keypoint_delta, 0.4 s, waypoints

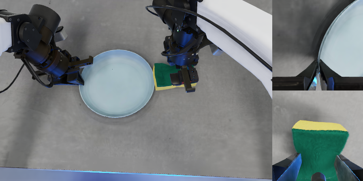R 99 544 282, 2 100 -4, 13 -4 -99, 46. L -146 581 277, 40 92 -2, 92 -40 1, 3. Camera 606, 0 92 40, 100 0 0

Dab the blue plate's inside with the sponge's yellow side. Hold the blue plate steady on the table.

R533512505504498462492502550 L500500500496502500504498500
